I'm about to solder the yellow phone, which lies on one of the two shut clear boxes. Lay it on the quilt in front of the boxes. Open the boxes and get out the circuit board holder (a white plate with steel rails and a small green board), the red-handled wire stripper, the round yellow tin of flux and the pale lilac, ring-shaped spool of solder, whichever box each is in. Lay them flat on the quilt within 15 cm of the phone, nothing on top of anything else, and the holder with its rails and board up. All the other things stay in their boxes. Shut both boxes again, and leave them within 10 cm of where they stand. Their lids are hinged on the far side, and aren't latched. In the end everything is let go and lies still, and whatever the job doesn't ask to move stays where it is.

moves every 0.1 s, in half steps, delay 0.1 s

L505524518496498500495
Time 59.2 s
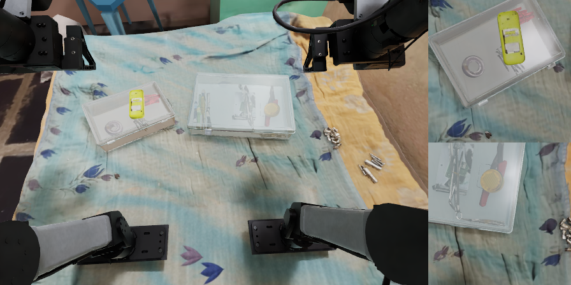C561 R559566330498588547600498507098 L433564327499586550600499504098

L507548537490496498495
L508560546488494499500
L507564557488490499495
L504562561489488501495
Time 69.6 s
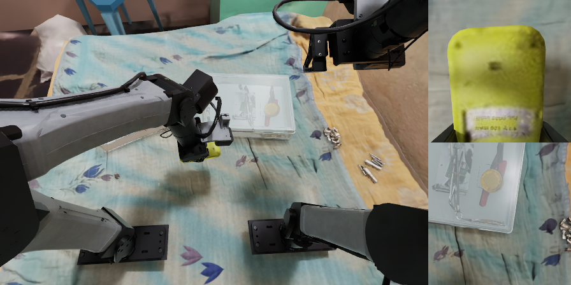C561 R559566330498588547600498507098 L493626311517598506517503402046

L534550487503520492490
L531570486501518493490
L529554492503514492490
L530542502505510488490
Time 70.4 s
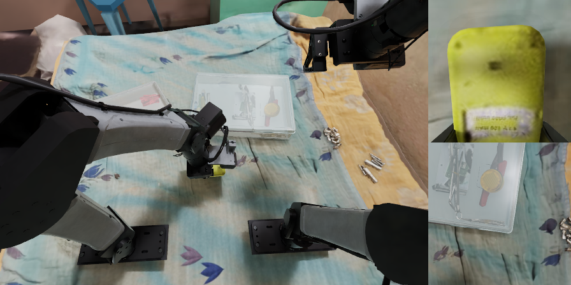C561 R559566330498588547600498507098 L497645307517598504506503400046

L524516503503504489490
L521512503502504490490
L518510500501504493490
L516504501501504493490
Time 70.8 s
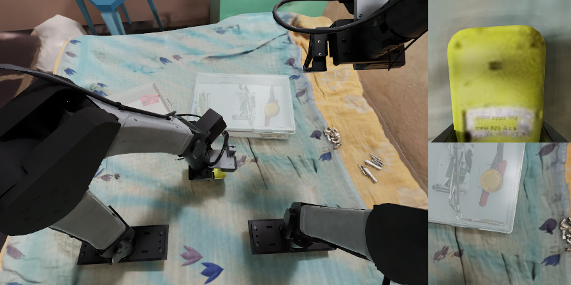C561 R559566330498588547600498507098 L498650307518598505505504400046

L515504499501504493490
L514506497499504494490
L514510497499504494490
L514506497499502494490
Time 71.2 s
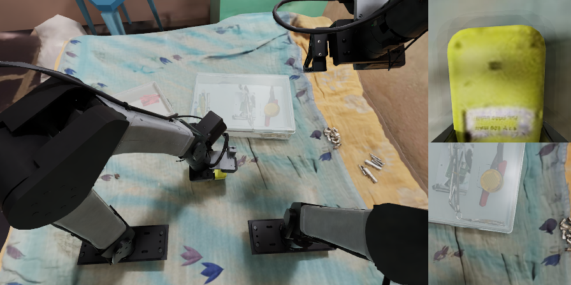C561 R559566330498588547600498507098 L498652307519598505505505400046

L513498498499502494490
L513494498499502494490
L513492498499502494490
L513492498499502494490
L513492498499502494490
L513492498499502494490
L513494498499502494490
L513494498499502494490
L513494498499502494490
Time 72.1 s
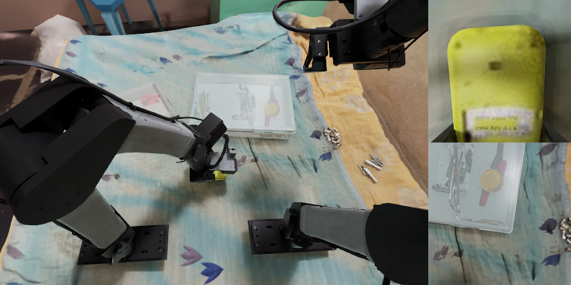C561 R559566330498588547600498507098 L498653307519598505505505400046

L510494497
L505494497
L504494498
L504496498
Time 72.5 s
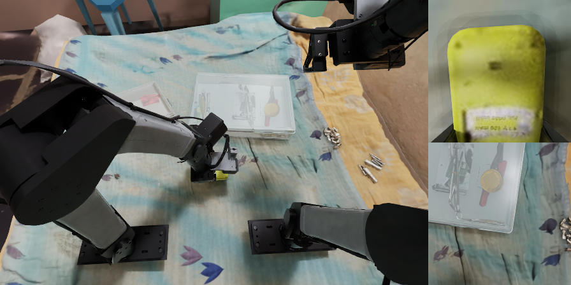C561 R559566330498588547600498507098 L499653307521598505504504400046

L502496499
L502496499
L502496499
L502496499
L502496499
L502496499
L502496499
L500496500
L500496500
L500496500500500500516
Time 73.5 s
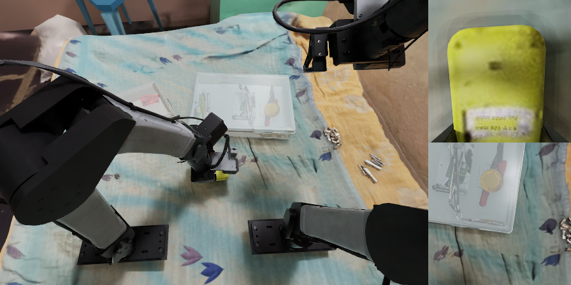C561 R559566330498588547600498507098 L500653306522598505504504400046

L500496500500500500516
L500496500500500500515
L500496500
L501496502
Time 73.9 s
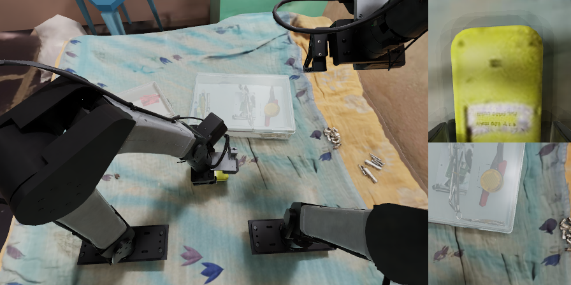C561 R559566330498588547600498507098 L500653306522597504504504400060

L501496502
L501452502
L502406504
L504366507
L501354506504500500500
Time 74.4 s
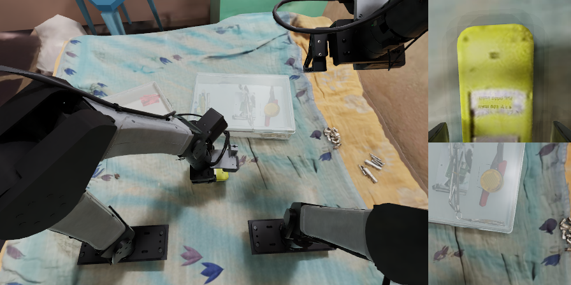C561 R559566330498588547600498507098 L500645307523597505504505400060

L487390502513502507500
L476428501522502513500
L471464510533502517500
L473480527544502516500
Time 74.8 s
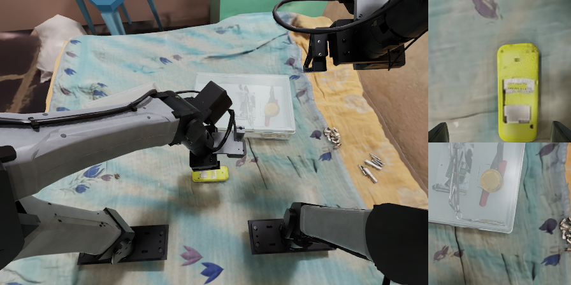C561 R559566330498588547600498507098 L502626309526596515503514401060

L477492539549500513500
L482496548555500510500
L490494555560502508500
L494492559563502504500
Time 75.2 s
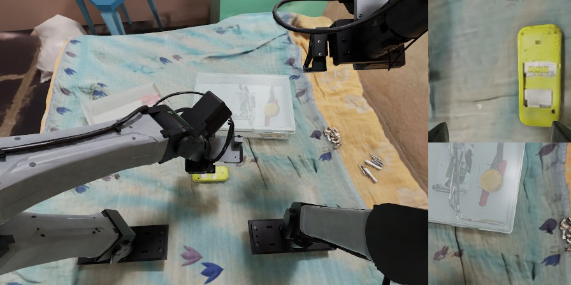C561 R559566330498588547600498507098 L498625310521592532499533406060

L496488563564502503500
L500484565566502502500
L502480566566502502500
L502476566567500499500
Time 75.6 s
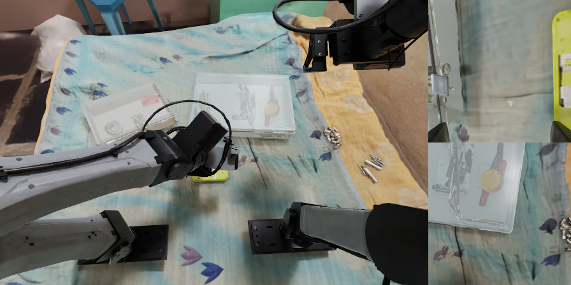C561 R559566330498588547600498507098 L497628314520583553494555417060

L506470555553498498500
L507468553552498496500
L508466550550498497500
L500476545547498499500
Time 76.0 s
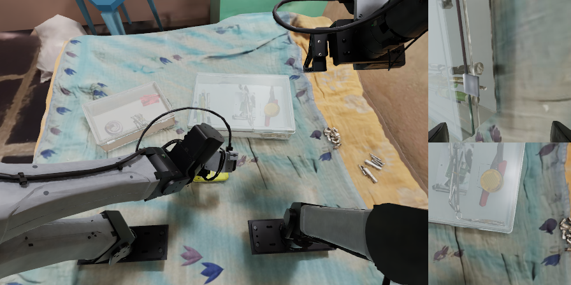C561 R559566330498588547600498507098 L496628319521569569492571431061

L499480543545498500500
L501476542547498499500
L501474542548498498500
L503470537540498495500
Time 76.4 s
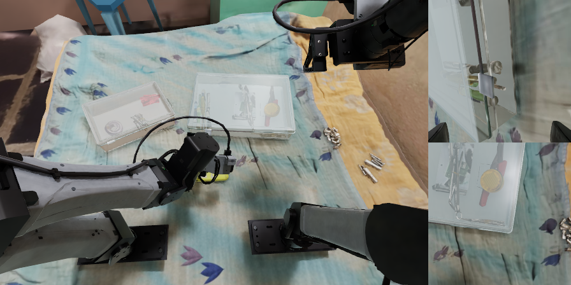C561 R559566330498588547600498507098 L496630323522558578488581443061

L505464531530496494500
L505458527523494493500
L502468521517494494500
L497476517514494497500
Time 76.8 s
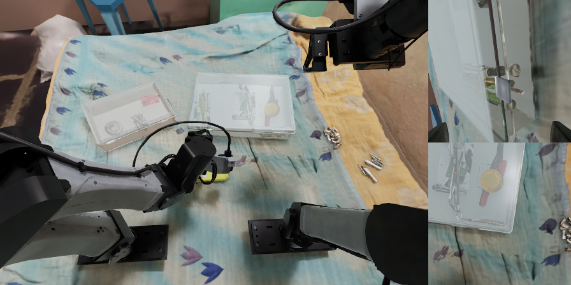C561 R559566330498588547600498507098 L497629325523550583488587451061

L497480515512494496500
L496484513510492497500
L493486513508492498500
L493488513508492498500
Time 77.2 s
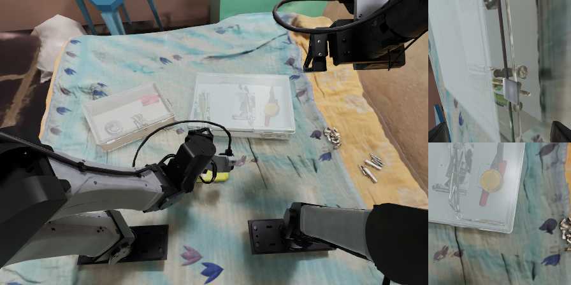C561 R559566330498588547600498507098 L497628325524548584489588453061

L495488512508494498500
L495488512508494498500
L495488512508494498500
L495488512508494498500
L495488512508494498500
L494490510506494499500
L494494505504496500500
L496498505
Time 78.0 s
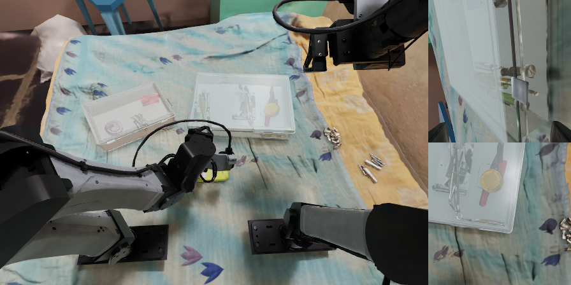C561 R559566330498588547600498507098 L497626326523546586490589455061

hold
hold
hold
hold
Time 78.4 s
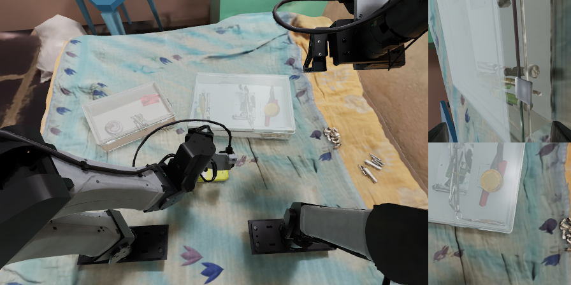C561 R559566330498588547600498507098 L497626327523545586491589456061

L497502499
hold
hold
hold
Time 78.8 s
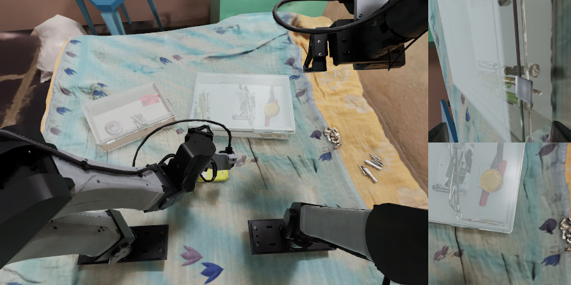C561 R559566330498588547600498507098 L497626327523545586491589456061

L502528513
L507554528
L508562534
L516538545
L528506560510504488500
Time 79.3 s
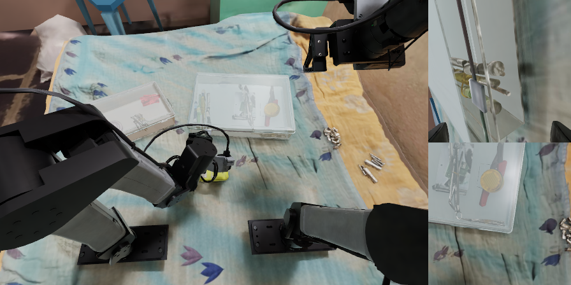C561 R559566330498588547600498507098 L495637329518550585486586452061

L535484568511504486500
L535476568509506487500
L526456547506506490500
L520448530504508494500
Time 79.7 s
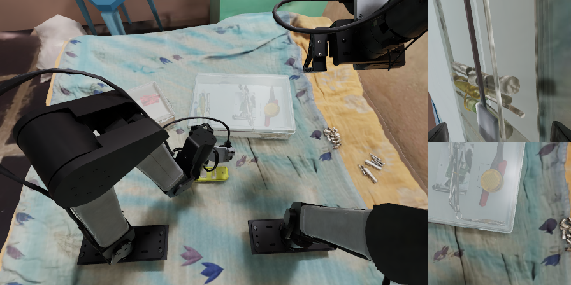C561 R559566330498588547600498507098 L497638338518547587490588454061

L516436519500508496500
L512422519500508496500
L511420535497510495500
L509424549497512495500
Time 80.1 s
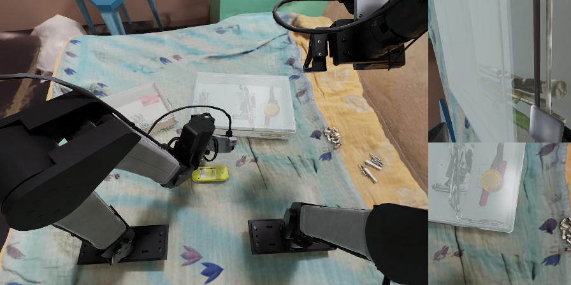C561 R559566330498588547600498507098 L498629342521545587491589456061

L510422564496514493500
L516438548499512494500
L516428541498518487500
L517418538496524484500
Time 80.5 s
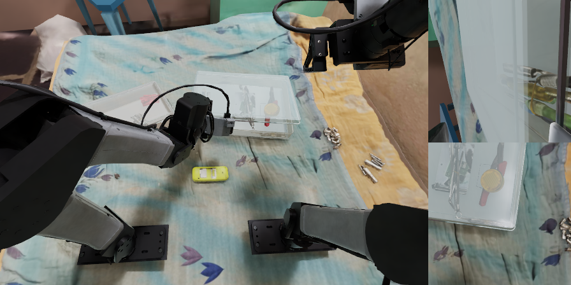C561 R559566330498588547600498507098 L497621350524547585492588453061

L515398546497526477500
L517406538501522479500
L519410537499524476500
L520418535492528475500
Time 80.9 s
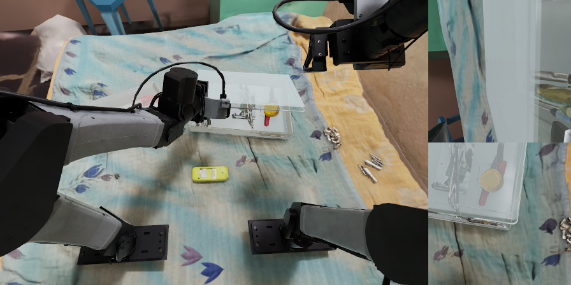C561 R559566330498588547600498507098 L496612357533547582496587452061

L516414541490528471500
L515408551487526466500
L515418551480524465500
L516444539476522470500
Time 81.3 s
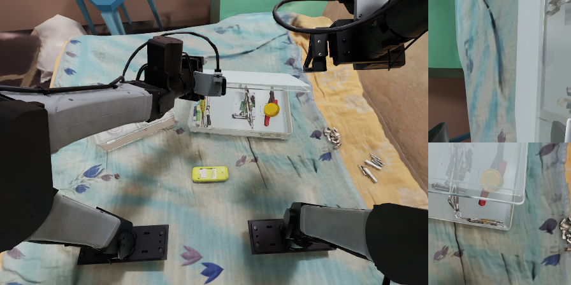C561 R559566330498588547600498507098 L496599366546544577502586450061

L516454539470520468500
L516458544466518464500
L513464538470514468500
L511462544467512465500
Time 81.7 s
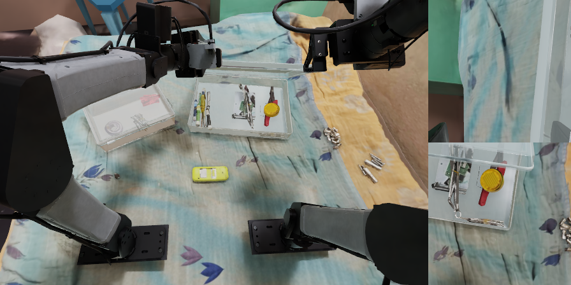C561 R559566330498588547600498507098 L497591376557544570510580441061

L510464546464510465500
L511468539468508469500
L508474543467504465500
L509480545460504462500
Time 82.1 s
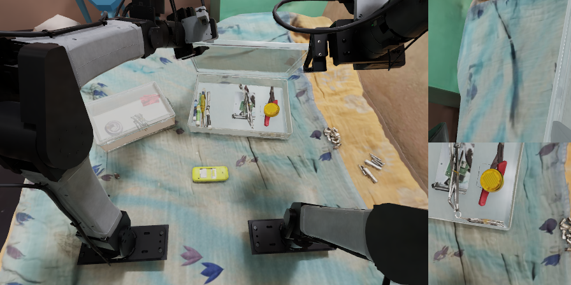C561 R559566330498588547600498507098 L497586386563543564520571432061

L508478563459498456500
L506486569458494452500
R498526514497502499500 L507496553458494457500
R498552530494504501500 L509498540459496460500
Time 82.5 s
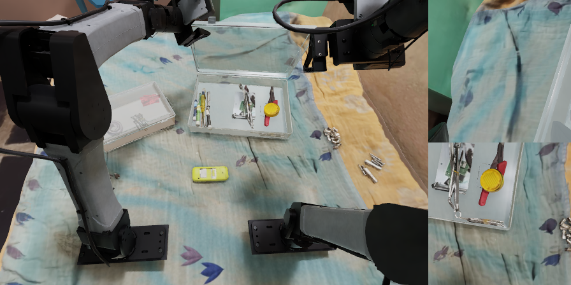C561 R559566330498588547600498507098 L497583398569540561534556424061

R495572543491506500500 L507496532463496463500
R494574555494508501491 L508496529466496464500
R494572559497508499491 L508500529468496464500
R497568560498510501495 L508502529469496466500
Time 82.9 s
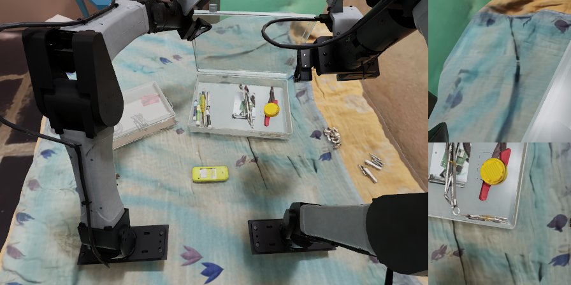C561 R558578334498592539600500505092 L497584405571538559546538420061

R497566560500510500495 L506502530469496466500
R498568562498510501495 L506502533469496466500
R494570559497508499500 L505508531469496466500
R494572559497508499495 L503514532468496467500
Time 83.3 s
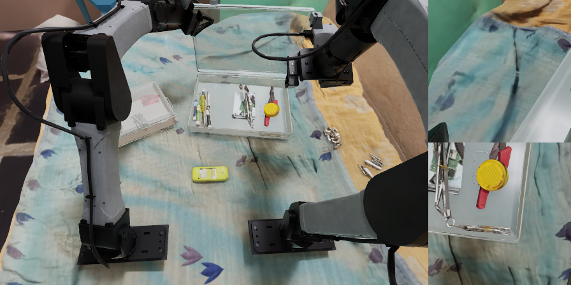C561 R557590342499594535600500502086 L498585411574534558554522419061

R494574559497508499500 L503514532468496467500
R495572556497510499500 L505504531470496468500
R495572556497510499500 L504502529470496468500
R494574555496510500500 L506502529470496468500
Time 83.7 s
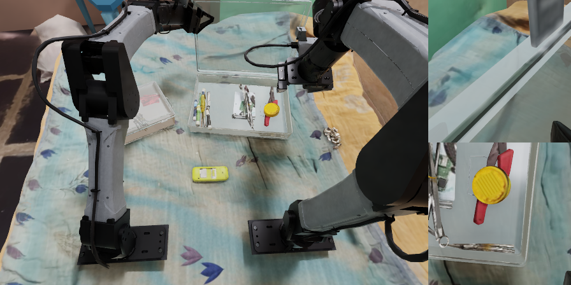C561 R557603350500595531600500499081 L498588418575531558560504420061

R495570552496508500500 L506506526470498468500
R495550539498506501500 L505506515474500475500
R495540534500506500491 L504506503480502483500
R495532530502506499491 L503502492486504489500
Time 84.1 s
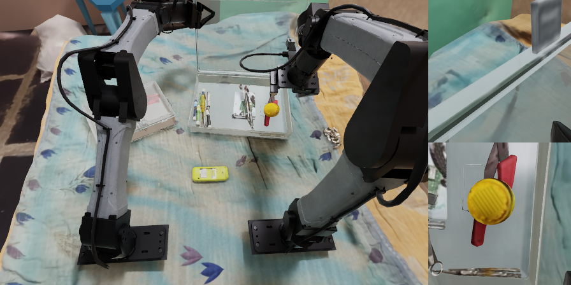C561 R556613356501596527600500496079 L498589424576527559563490423061

R494534528499504498495 L503498489489506492500
R494534523497504499500 L503500489492506493500
R495526521 L505498488493508495500
R497518520 L505500488494508496500
